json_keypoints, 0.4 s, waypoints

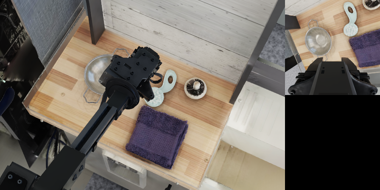R 286 39 139, 13 27 -95, -31 -90 -30, 38. Camera -1 -132 844, 36 18 -92, 44 -90 0
{"arm": {"points": [269.9, 6.5, 253.2, 294.4, 65.3, 147.5, 276.7, 13.1, 130.1]}}

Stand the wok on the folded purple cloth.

{"arm": {"points": [285.2, 30.7, 139.8, 319.5, 97.9, 42.1, 297.7, 50.0, 18.5]}}
